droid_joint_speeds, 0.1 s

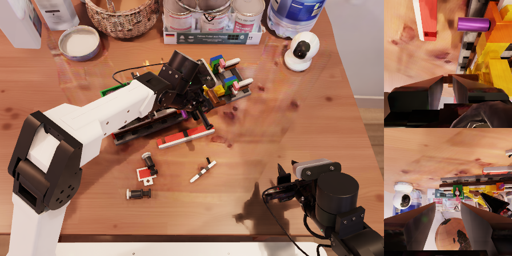R joints 18 35 22 -22 6 2, 238 -229 130, 79 20 -58, -25 97 0, 32. L joints -37 124 96 -24 19 22, 419 -61 81, 29 -58 -76, 90 45 0, 12. Camera 3 -4 784, 45 -2 -90, 2 -100 3

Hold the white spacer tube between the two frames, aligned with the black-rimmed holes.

[-0.01, -0.02, -0.02, -0.02, -0.03, -0.05, 0.64, -0.08, 0.35, 0.90, -1.02, -0.24, 0.07, 1.00]
